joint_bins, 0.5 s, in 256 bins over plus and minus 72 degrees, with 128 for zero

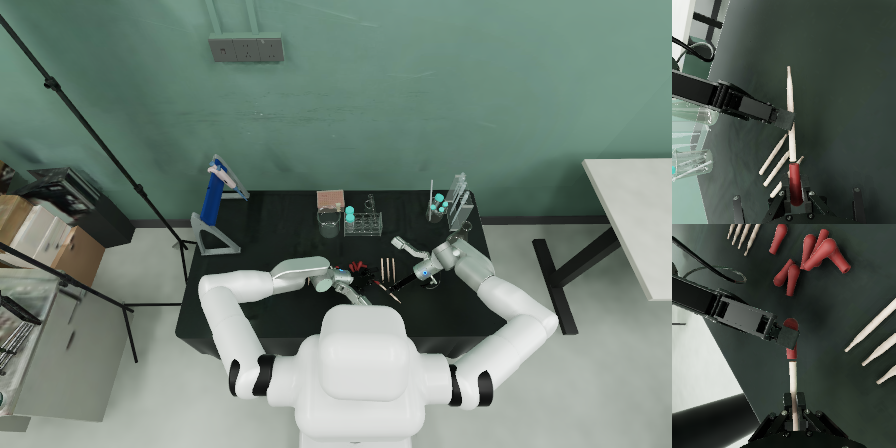R joints 66 55 -90 -84 78 54 41, 358 -128 62, -21 66 -72, 56 -52 -64, 5. L joints -70 32 107 -93 7 0 -13, 398 -71 60, 24 -76 -61, -53 43 -73, 12. Camera -120 35 1283, 53 3 -85, 4 -100 -1

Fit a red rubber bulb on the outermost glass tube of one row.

128 128 128 128 128 128 128 0 129 127 128 127 128 130 128 0
